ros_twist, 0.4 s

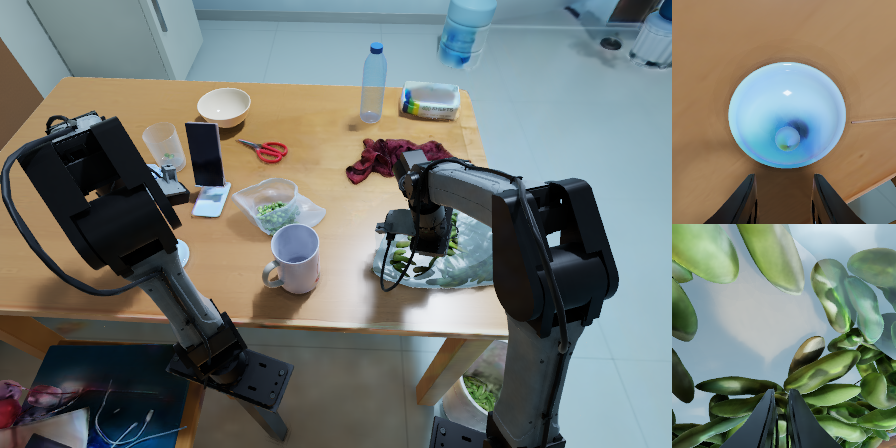R 354 -67 37, 23 -25 -94, 97 3 23, 9. L 163 476 90, 0 0 -100, -45 -89 0, 31. Camera -124 -6 698, 57 19 -80, 32 -95 0

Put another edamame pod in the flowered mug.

right_twist: {linear: {x: -0.012, y: 0.038, z: 0.076}, angular: {x: 0.00, y: 0.00, z: 0.00}}
right_gripper: {position: 0.007}
left_twist: {linear: {x: 0.000, y: 0.000, z: 0.000}, angular: {x: 0.00, y: 0.00, z: 0.00}}
left_gripper: {position: 0.032}
